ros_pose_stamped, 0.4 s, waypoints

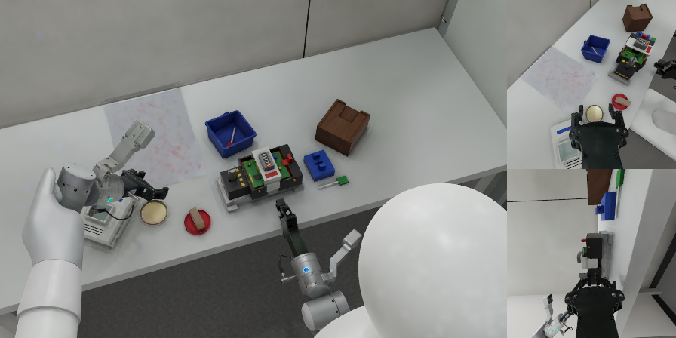R 455 14 58, 100 4 0, 0 0 -100, 11. L 561 286 120, 40 -51 -76, -79 -61 -1, 63. Camera -76 235 1119, 51 -15 -84, -28 -96 0
right_pose: {position: {x: 0.4549, y: 0.0136, z: 0.0580}, orientation: {x: -0.507, y: 0.491, z: -0.492, w: 0.510}}
right_gripper: {position: 0.0107}
left_pose: {position: {x: 0.5609, y: 0.2862, z: 0.1200}, orientation: {x: 0.842, y: -0.416, z: 0.309, w: 0.149}}
left_gripper: {position: 0.0630}

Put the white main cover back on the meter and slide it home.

right_pose: {position: {x: 0.4549, y: 0.0137, z: 0.0582}, orientation: {x: -0.507, y: 0.491, z: -0.491, w: 0.510}}
right_gripper: {position: 0.0112}
left_pose: {position: {x: 0.5638, y: 0.4183, z: 0.0852}, orientation: {x: 0.893, y: -0.292, z: 0.326, w: 0.105}}
left_gripper: {position: 0.0643}
